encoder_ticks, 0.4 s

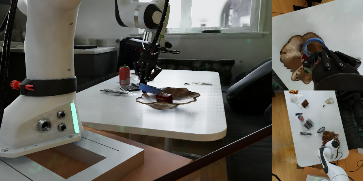R joints -15 18 21 -132 5 141 -3, 475 81 105, -18 14 -97, -6 99 15, 13. Camera -341 -537 301, 76 61 -21, 63 -78 0
1879,2251,2290,542,2107,3656,2019,13

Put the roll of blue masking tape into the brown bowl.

1857,2286,2292,584,2125,3611,1974,0
